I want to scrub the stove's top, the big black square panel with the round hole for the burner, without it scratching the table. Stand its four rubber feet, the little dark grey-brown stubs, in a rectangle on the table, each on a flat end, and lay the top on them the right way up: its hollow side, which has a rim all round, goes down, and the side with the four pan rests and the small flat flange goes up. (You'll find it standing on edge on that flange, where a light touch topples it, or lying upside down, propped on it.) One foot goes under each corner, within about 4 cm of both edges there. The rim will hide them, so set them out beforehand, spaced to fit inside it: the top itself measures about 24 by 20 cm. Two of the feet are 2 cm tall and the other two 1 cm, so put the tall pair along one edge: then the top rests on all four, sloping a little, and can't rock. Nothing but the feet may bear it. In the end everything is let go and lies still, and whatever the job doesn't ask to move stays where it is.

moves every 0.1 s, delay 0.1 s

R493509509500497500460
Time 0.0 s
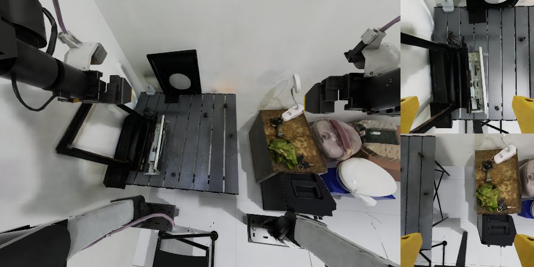C563 R569569301502590544600502492094 L434569317504589545600501490094

R486519519499494500460
R480526525499492499476
R478528527498492500494
R478528526498493499500
R479527526498493499500
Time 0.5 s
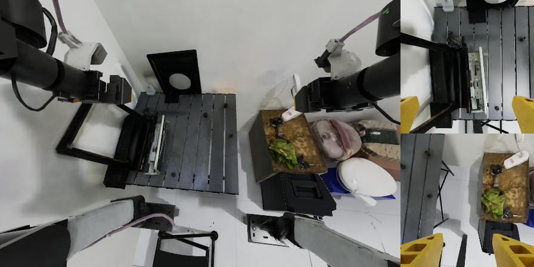C563 R563578310497590543600502502050 L434569317504589545600501490094

R479528526498493499500
R479528526499493499500
R478528526499493499500
R478528525498493500500
R478528526498493500500
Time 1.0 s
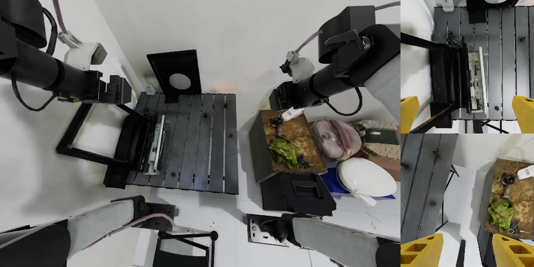C563 R555588320494591542599501512050 L434569317504589545600501490094

R478528526498492499500
R477528526498491499500
R477528526499491499500
R477527527499491499500
R477525528500490499500
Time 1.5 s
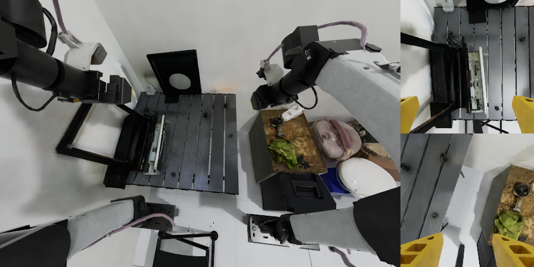C563 R546602332490592538597502523050 L434569317504589545600501490094

R476524529500490499500
R476519533502489499500
R474515535503489500500
R474515536504489500500
R473516535504489500500
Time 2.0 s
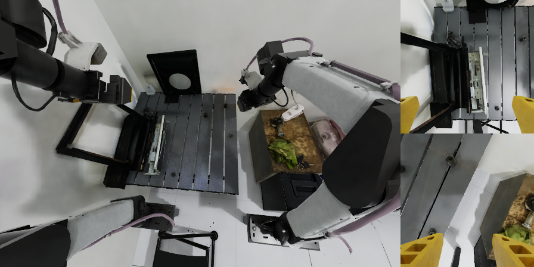C563 R538616342488594532594501534050 L434569317504589545600501490094

R472517534503489501500
R471517534503489501500
R472516534503489502500
R477509526503491502500
R480505523503492502500
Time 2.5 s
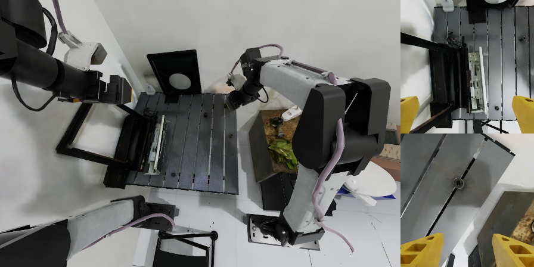C563 R530627353485595529590500544050 L434569317504589545600501490094

R481502522504493502500
R481503521503493502500
R482505517502493502500
R483504514502494502500
R485502512502494502500
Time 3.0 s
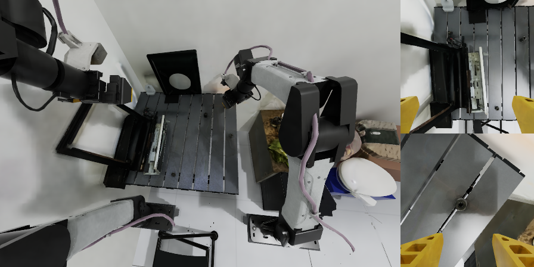C563 R527631359484594529587500549050 L434569317504589545600501490094

R486500511502495502500
R486500511502495502500
R486500511501495502500
R486501510501495502500
R487499509502496502500
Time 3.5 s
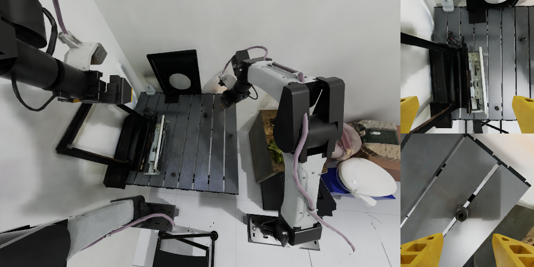C563 R525634361483594528586500552050 L434569317504589545600501490094

R488498506502497502500
R489495506502497502500
R490495506502497502500
R490495507502497502500
R491496506502497502500
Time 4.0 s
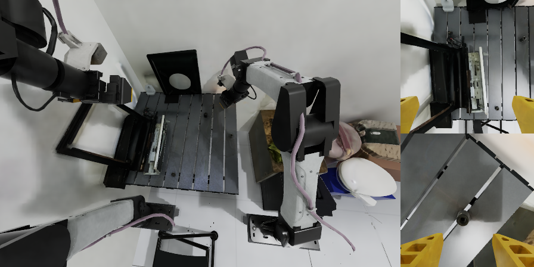C563 R524634362483594528585500553050 L434569317504589545600501490094

R492497504501498502500
R495499502
R497499501
hold
hold
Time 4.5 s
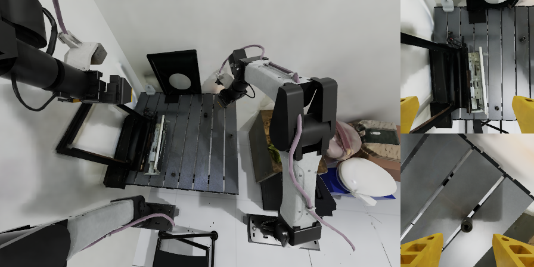C563 R522633363480594529584501555050 L434569317504589545600501490094

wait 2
R500508501
R499514501
R499517501
R499518499
R500518496
R501520494
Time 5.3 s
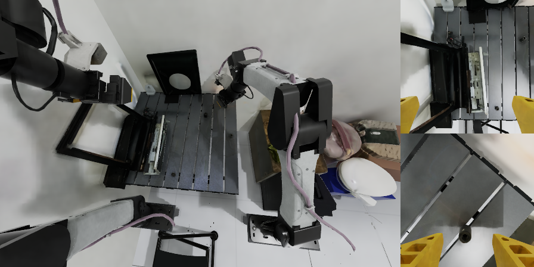C563 R521635365480593531584500555050 L434569317504589545600501490094

R501521493
R501521493
R501520493
R501517493
R502514493
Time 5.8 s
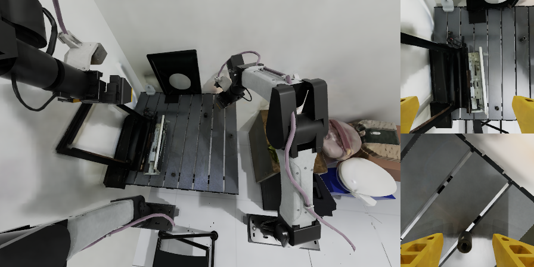C563 R520639366480593531584500555050 L434569317504589545600501490094

R502512493
R502511493
R502511493
R502511493
R501508494
R501505497
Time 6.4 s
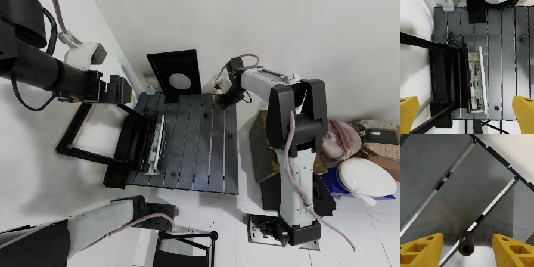C563 R521642364480594529584501555050 L434569317504589545600501490094

hold
hold
hold
hold
R501500500500500500460
R501500500500500500460
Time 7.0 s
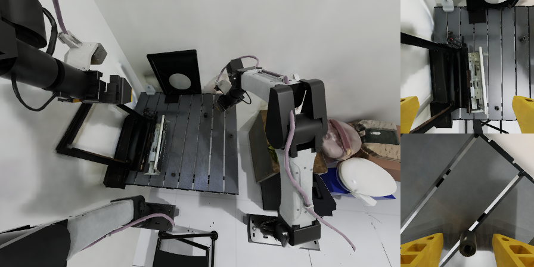C563 R521642364480594529584501555038 L434569317504589545600501490094

R500499500501500500483
R500499500501500500495
R501499500500500500495
R500499500500500500495
R500499500500500500504
hold
R497477506504500501500
R493456511508499501500
R485457499505496501500
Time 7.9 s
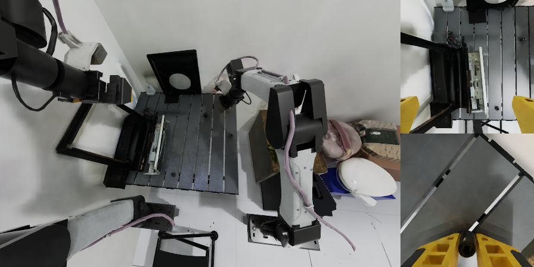C563 R521643364480594529584501555015 L434569317504589545600501490094

R477458488503493501500
R472460479502491500500
R479464485503493501500
R478472484503491501500
R475478481504490501500
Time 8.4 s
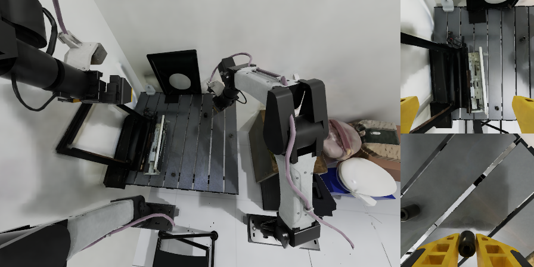C563 R512637357479595524579502561015 L434569317504589545600501490094

R468480475503487501500
R473477485505490502500
R472475488506489503500
R471475486506489504500
R466476481506487503500
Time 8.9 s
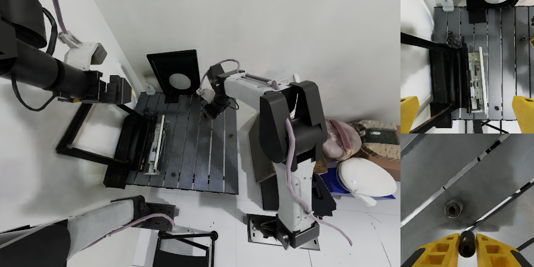C563 R503638348477595519571503570015 L434569317504589545600501490094

R460477477506486504500
R459477476505486504500
R462477477505486504500
R474477487505490504500
R474477486505490504500
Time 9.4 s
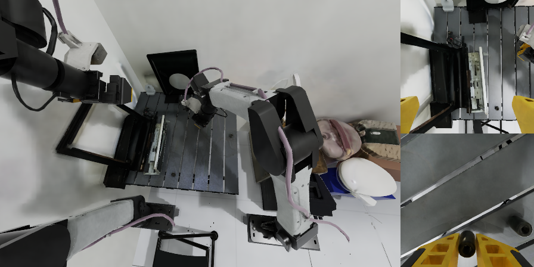C563 R488639337474595516558503581015 L434569317504589545600501490094

R471478484505490504500
R464478479504488504500
R472477485504490504500
R472478485504490504500
R471478483504489504500
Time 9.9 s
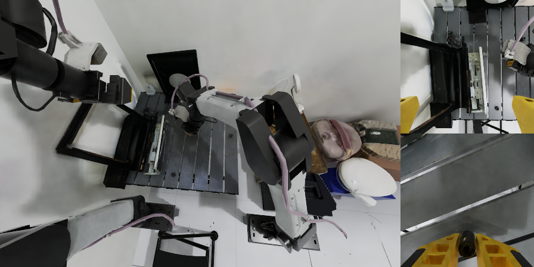C563 R477639329471595512547503588015 L434569317504589545600501490094

R465479479504488504500
R471479484504490504500
R474483487504491504500
R477486491503492504500
R476488491503492504500
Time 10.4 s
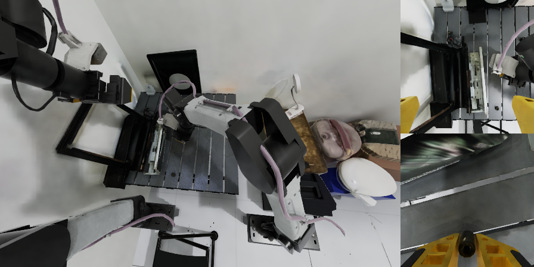C563 R468639320470595509536503593015 L434569317504589545600501490094

R478489493503493504500
R483494498503495504500
R489499502503497503500
R494503503501498502500
R496508500
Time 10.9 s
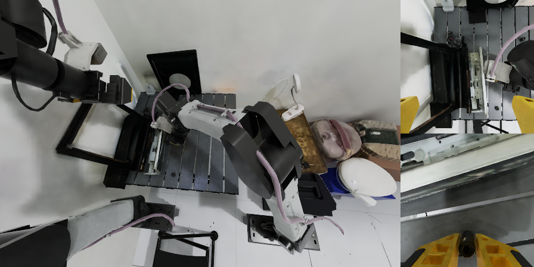C563 R462638318467594510531501595015 L434569317504589545600501490094

R497511499
R498512498
R498512497
R498511497
R498508498
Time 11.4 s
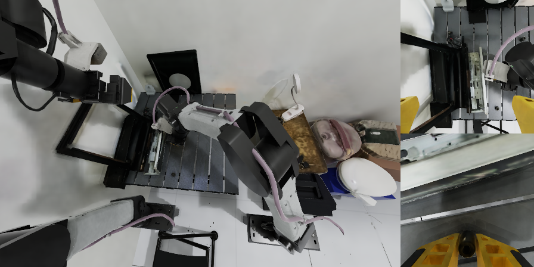C563 R462641319466594511531500595015 L434569317504589545600501490094

R498505498
R497503498
R497502498
R497502498
R498502498
R498502499
R498501500
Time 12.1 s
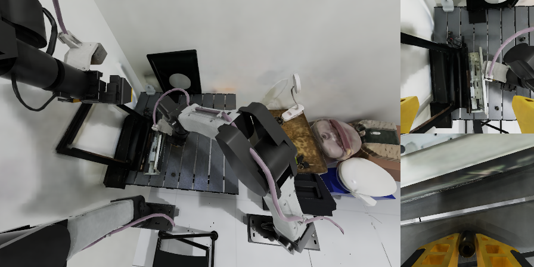C563 R462643318467594510531501595015 L434569317504589545600501490094

hold
hold
hold
hold
hold
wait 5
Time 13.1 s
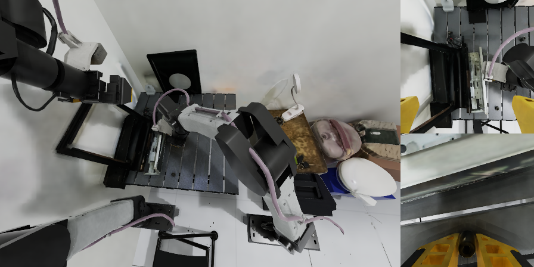C563 R462643318466594509530501595015 L434569317504589545600501490094

hold
hold
hold
R500499500501499500534
R500498500501499500534
R495476504504500502518
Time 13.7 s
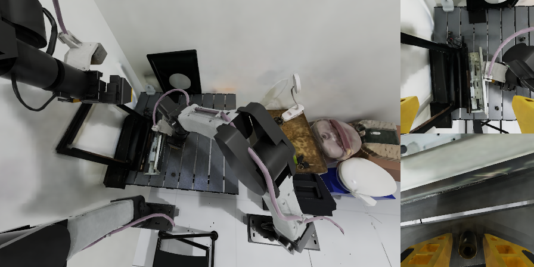C563 R461643318466594508529502596039 L434569317504589545600501490094

R490454509507500505500
R493455494505500502500
R498461478503501498500
R504468465501501495500
R505471476502503497500
